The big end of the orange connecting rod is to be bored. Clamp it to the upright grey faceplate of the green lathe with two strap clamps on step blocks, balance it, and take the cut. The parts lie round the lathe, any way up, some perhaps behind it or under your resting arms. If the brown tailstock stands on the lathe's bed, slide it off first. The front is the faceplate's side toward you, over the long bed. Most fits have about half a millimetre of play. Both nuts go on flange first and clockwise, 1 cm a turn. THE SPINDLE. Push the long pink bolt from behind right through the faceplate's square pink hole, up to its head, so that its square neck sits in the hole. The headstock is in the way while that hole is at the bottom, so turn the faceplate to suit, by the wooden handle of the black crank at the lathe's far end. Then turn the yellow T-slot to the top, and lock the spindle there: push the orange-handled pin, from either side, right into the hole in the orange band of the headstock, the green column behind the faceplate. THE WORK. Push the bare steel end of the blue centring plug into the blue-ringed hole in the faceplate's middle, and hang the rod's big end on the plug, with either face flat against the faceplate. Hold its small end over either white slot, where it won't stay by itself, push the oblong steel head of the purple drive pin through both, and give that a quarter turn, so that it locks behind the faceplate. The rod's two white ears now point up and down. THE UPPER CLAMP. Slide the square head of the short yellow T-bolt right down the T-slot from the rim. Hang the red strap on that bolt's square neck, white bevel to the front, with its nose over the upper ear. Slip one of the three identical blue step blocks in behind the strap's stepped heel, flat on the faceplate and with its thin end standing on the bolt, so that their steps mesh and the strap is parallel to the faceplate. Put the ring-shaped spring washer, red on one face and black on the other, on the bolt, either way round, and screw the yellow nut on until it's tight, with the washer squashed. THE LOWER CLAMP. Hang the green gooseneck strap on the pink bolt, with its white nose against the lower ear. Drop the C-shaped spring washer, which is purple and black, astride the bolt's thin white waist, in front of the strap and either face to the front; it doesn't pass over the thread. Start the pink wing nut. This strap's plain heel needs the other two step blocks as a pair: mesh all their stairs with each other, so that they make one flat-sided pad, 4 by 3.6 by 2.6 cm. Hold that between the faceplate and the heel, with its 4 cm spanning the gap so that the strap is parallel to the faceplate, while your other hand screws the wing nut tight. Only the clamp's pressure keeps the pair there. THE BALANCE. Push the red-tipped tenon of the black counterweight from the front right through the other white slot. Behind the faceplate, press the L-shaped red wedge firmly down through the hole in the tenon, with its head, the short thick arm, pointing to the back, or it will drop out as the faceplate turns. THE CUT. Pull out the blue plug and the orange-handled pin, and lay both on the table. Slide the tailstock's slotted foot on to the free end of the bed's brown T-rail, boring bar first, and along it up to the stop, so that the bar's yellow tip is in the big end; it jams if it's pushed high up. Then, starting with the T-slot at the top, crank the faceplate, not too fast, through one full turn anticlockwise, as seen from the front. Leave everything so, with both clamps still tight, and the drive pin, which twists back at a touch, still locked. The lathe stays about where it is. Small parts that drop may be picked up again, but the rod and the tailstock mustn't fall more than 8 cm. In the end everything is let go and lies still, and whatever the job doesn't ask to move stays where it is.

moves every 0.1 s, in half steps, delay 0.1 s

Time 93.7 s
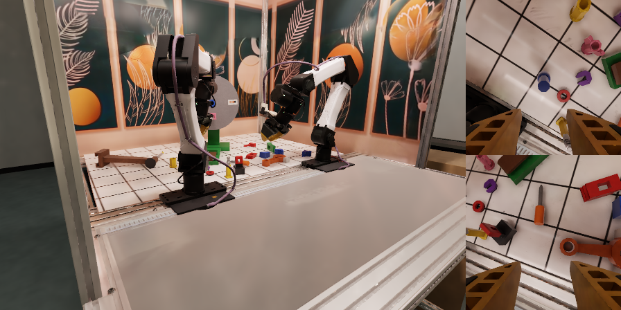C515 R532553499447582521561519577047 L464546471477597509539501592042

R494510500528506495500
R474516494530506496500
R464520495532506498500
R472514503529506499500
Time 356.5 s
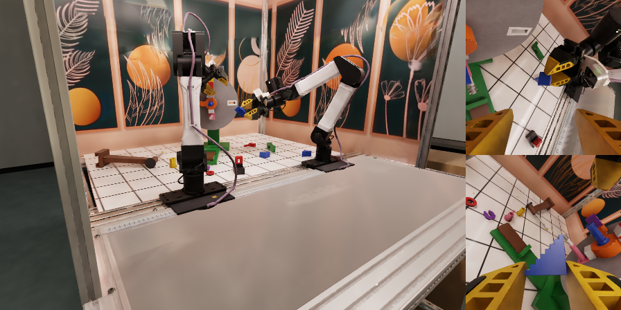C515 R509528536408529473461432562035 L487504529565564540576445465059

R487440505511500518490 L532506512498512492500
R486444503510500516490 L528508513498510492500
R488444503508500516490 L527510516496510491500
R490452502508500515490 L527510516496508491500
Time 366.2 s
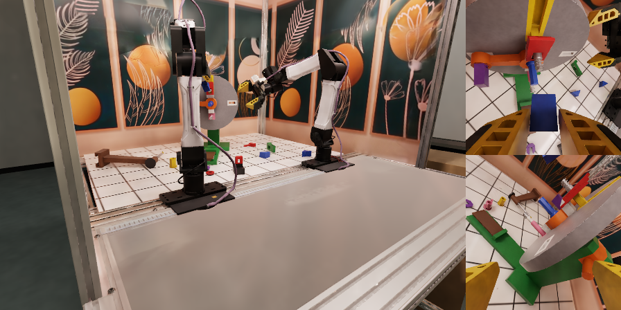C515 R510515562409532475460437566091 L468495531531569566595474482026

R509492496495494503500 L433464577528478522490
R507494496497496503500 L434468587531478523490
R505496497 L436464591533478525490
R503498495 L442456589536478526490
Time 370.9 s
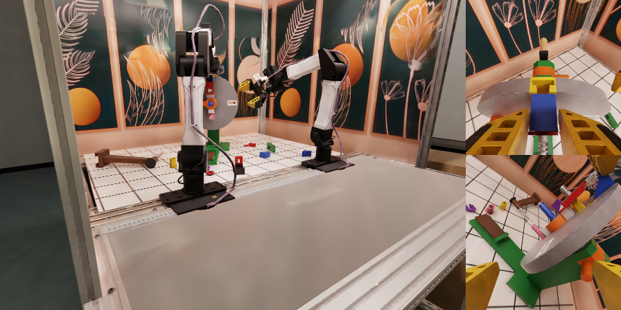C515 R511513562409530472459438567092 L473488556502551586600499499026

L500528500490500501490
L500528500490500501490
L500528500490500501490
L500526500490500501490
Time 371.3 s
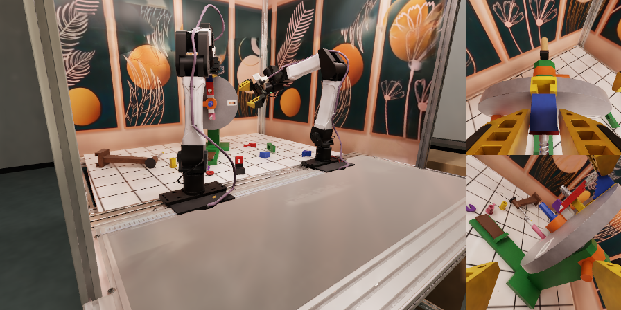C515 R511513562409530472459438567092 L473489556501551586600499499026

L500522502492500500490
L501518504494500500490
L500514506
L500510506
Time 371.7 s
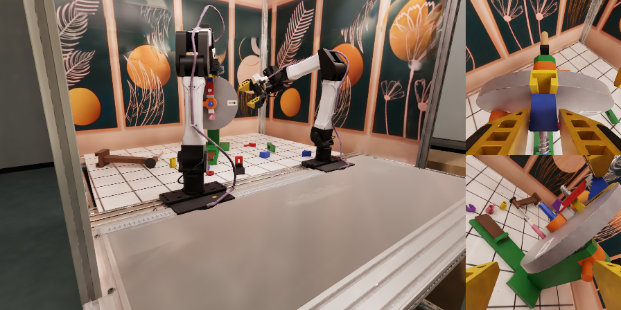C515 R511513562409530472459438567092 L473491555501554584600499499026

L501502504
L500496502
L500494500
L500494500
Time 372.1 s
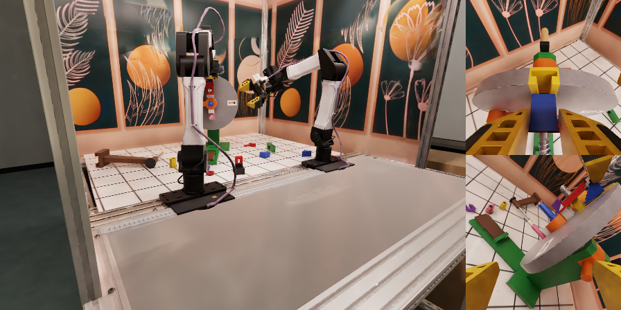C515 R511513562409530472459438567092 L473492556501555583600499499026

L500494500
L500494500
L500494500
L500494500
L500494500
L500494500
L500494500
L500496500
L500496500
L500496500
L500496500
L500496502
L501496504
L501498504
L501502504
L501508504
L501510504
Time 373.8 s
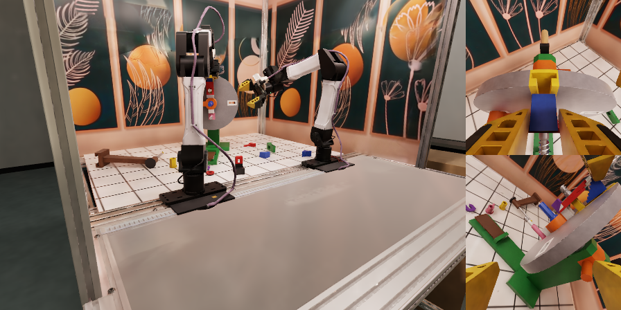C515 R511513562409530472459438567092 L473491556501555584600499499026

L501514504
L501516504
L501516504
L501514504
L501508504
L501508504
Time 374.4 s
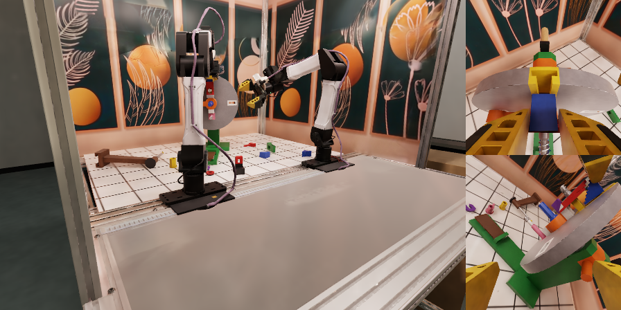C515 R511513562409530472459438567092 L473493556501556583600499499026

L500504502
hold
hold
hold
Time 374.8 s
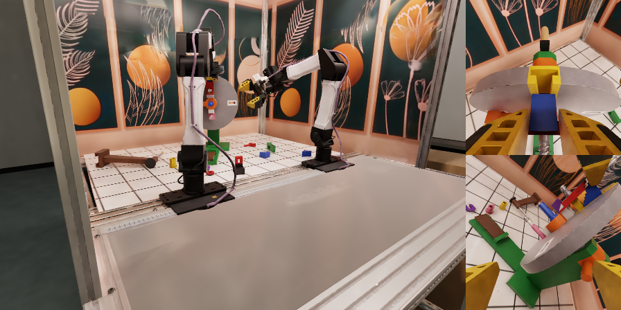C515 R511513562409530472459438567092 L473494556501555583600499499026

L500500500500500500527
L500500500500500500527
L500500500500500500518
hold
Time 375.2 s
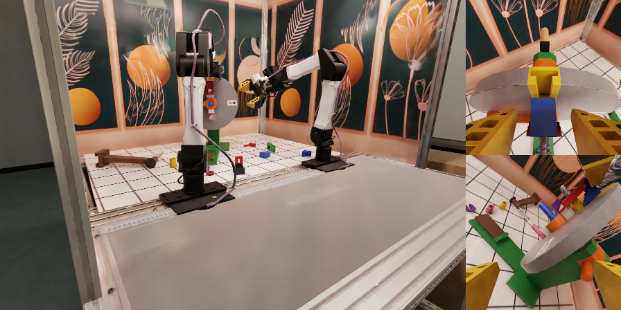C515 R511513562409530472459438567092 L473494557501555584600499499051

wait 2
L500486477
L499472455
L500482428492500500500
L502494404484502502500
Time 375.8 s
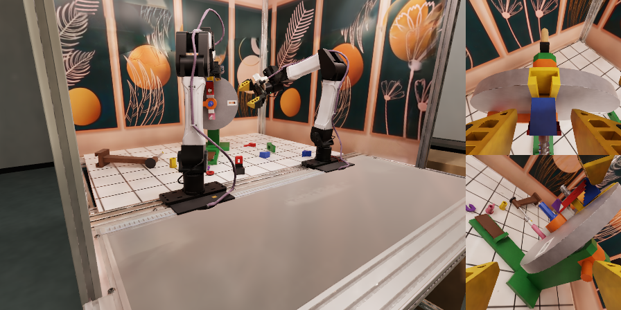C515 R511513562409530472459438567092 L473492555501554584600499499051

L506530401474502503500
L511564413466504503500
L511592423459504502500
L508602428455504503505
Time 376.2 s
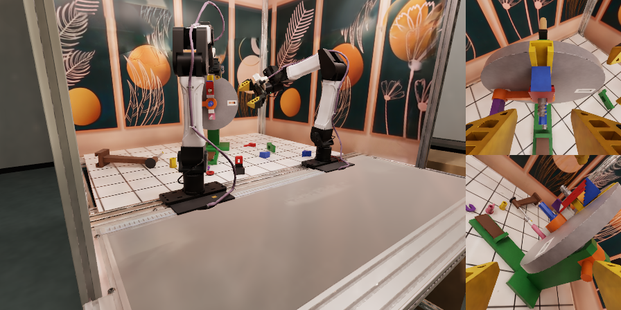C515 R511513562409530472459438567092 L474494544502560580600499499051

L507596424458504505505
L509584421462504504500
L509576415464504505500
L507572414466504505500
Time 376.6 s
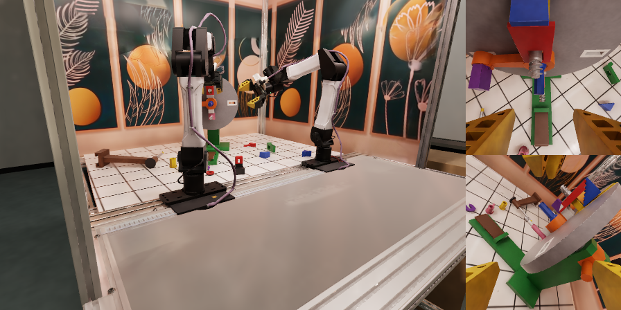C515 R511513562409530472459438567092 L475509536502574568600499497056

L505572414466504505500
L502572411464504505500
L501570409465504507500
L502568404465504507500
